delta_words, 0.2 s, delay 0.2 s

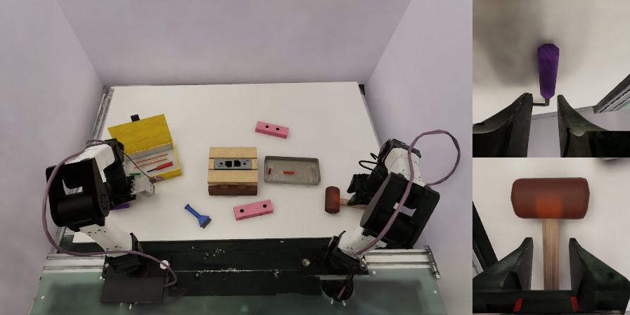R 382 877 380, -2 100 -9, 20 9 98, 45. L -426 914 376, -10 97 -22, 18 -20 -96, 28. Camera 944, 0 85 52, 100 0 0

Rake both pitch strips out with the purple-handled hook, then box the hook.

R right 0 open 1 L right 2 down 13 near 7 tipnear 1 cw 1 open 1
